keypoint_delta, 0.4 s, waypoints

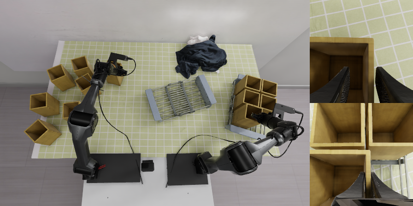R 578 810 237, 16 85 51, 95 1 -32, 6. L -183 859 522, 12 87 48, 97 1 -24, 29. Camera 982, 4 94 35, 100 -4 0

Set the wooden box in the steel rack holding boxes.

R495519502506499498495498502 L503501500506500498497500501
